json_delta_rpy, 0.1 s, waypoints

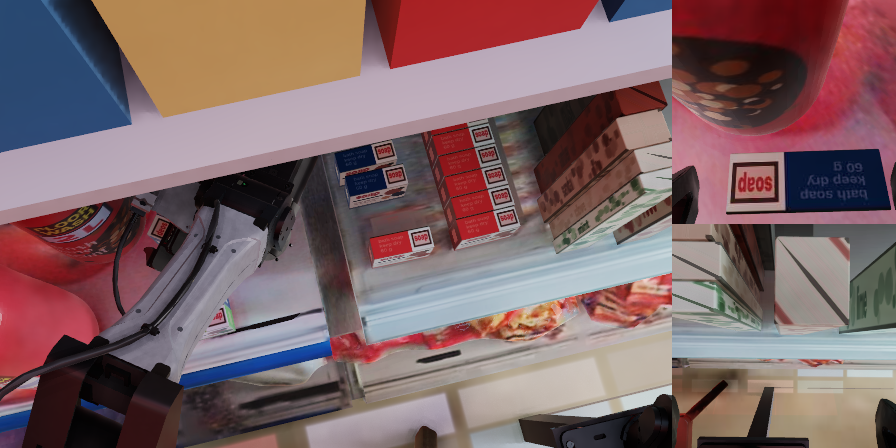R 192 -358 304, 44 0 -90, 0 -100 0, 98. L 387 185 66, 42 61 -67, 81 -58 -2, 97. Camera 130 41 885, 24 -6 -97, -23 -97 0

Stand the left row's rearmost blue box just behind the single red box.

{"right": {"position": {"x": -0.1, "y": 0.1, "z": 0.0}}, "left": {"position": {"x": 3.7, "y": -1.1, "z": -3.3}, "rotation": {"roll": 0.1, "pitch": 0.2, "yaw": -1.2}}}
